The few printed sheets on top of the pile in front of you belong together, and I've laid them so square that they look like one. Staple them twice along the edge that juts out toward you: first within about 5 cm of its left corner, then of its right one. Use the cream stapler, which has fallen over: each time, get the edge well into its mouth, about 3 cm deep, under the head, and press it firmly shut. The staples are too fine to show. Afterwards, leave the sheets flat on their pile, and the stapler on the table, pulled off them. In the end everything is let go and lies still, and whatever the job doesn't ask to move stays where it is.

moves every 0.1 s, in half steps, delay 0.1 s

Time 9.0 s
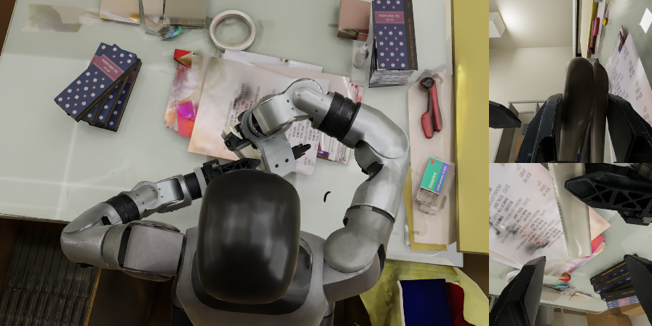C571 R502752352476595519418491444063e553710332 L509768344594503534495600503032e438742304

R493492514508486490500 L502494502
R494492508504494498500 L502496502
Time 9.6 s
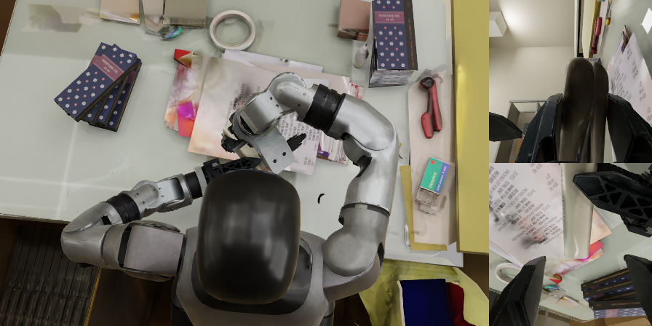C571 R501752352482596519424499435063e548707333 L509767344594502534497600503032e438742304

R496486508
R496490506
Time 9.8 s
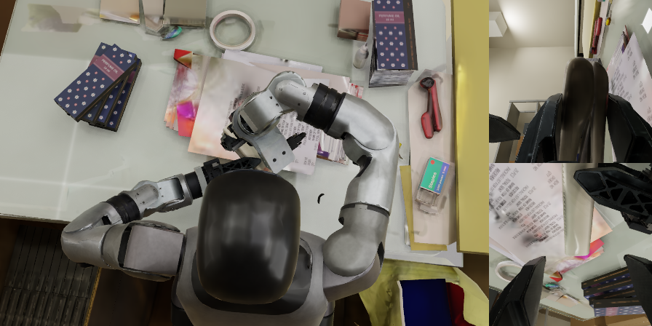C571 R501751353481596520424499436063e548707334 L510767344594502534497600503032e438742304

R498494504
hold
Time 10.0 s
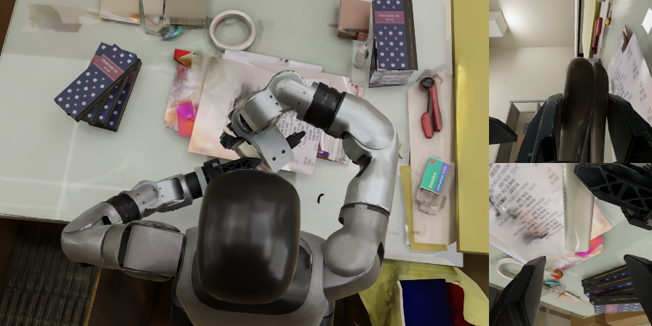C571 R500751353481596521423499436063e548706334 L510767344594502534497600503032e438742304

hold
hold
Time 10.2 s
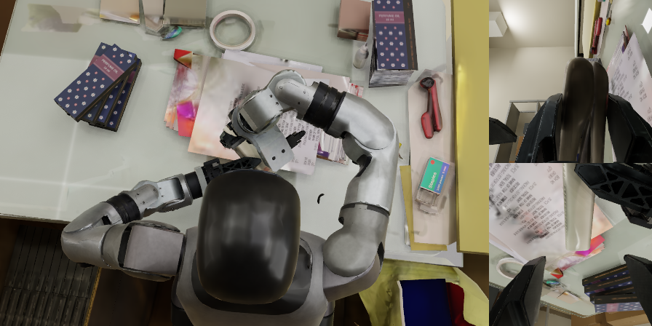C571 R500750354481596521423499436063e548706334 L510767344594502534497600503032e438742304

R498520506500500498500
R494542510502500498500
R495558516502502496500
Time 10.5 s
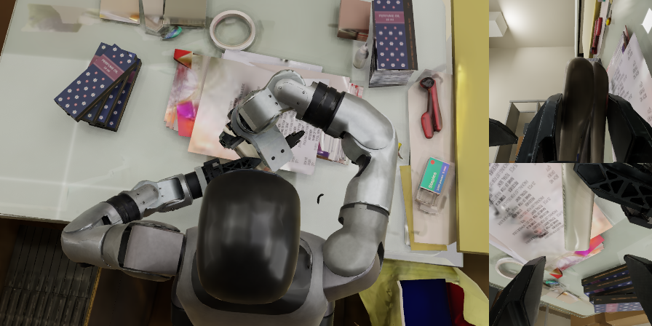C571 R500752354481596521423499436063e547707334 L510767344594502534497600503032e438742304

R493562516
R495552514
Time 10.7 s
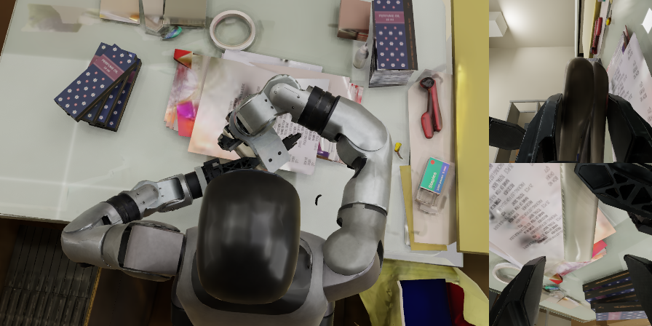C571 R499757355482596521423499436063e546710334 L510767344594502534497600503032e438742304

R497544512
R498528508502500498491
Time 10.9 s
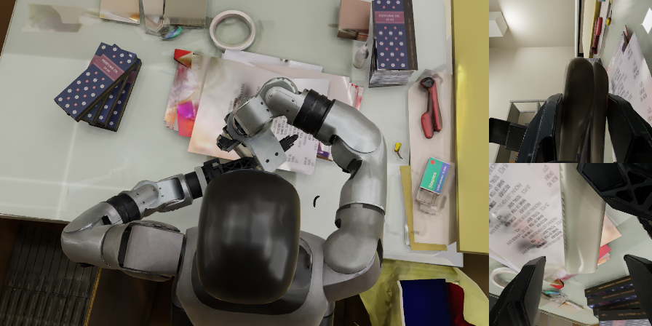C571 R499761356482596522423500437063e544713333 L510767344594502534497600503032e438742304

R498522502500500498491
R500514498500500498460
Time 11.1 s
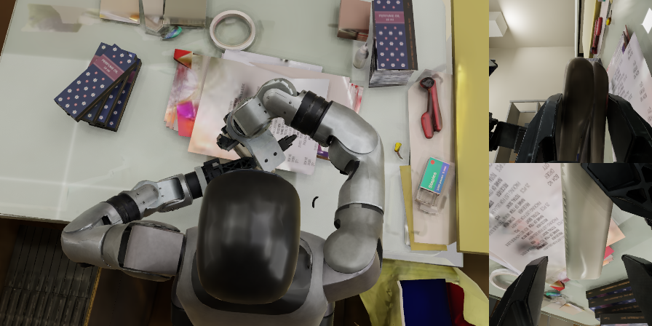C571 R498763357482596522423501437057e544714333 L510767344594502534497600503032e438742304

R500510496498500498460
R500506496498500500460
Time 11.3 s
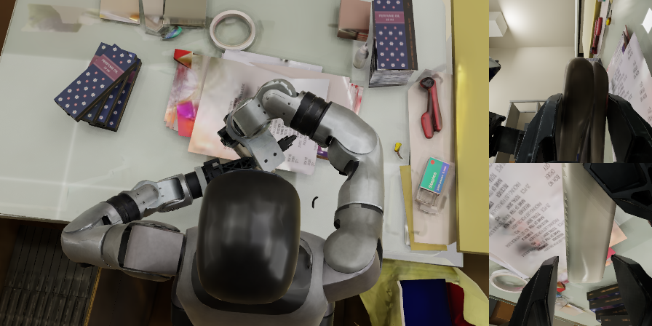C571 R498764358483596523422501437036e543714333 L510767344594502534497600503032e438742304

R500506496498498500471
R500506496498498500471
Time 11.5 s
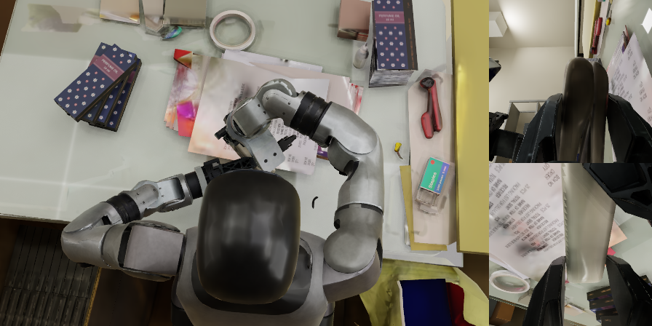C571 R498764358482596522422501437030e543714333 L510767344594502534497600503032e438742304

R500506496500498498471
R502506496
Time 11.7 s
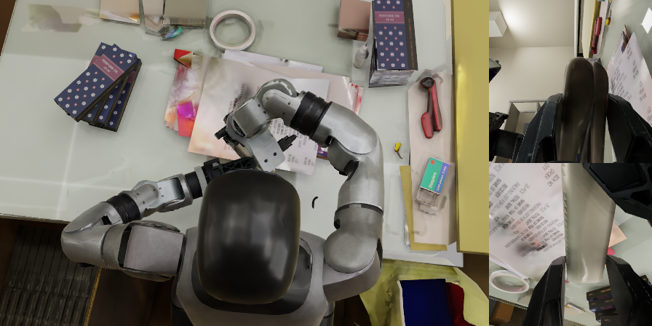C571 R498764358482596522423500437031e543714333 L510767344594502534496600503032e438742304

R500504496
R500504496
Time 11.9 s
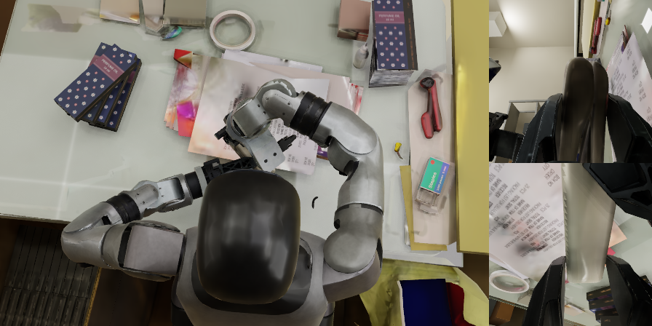C571 R498764358482596522423501437031e543714333 L510767344594503534496600503032e438742304

R500504496
R500502498
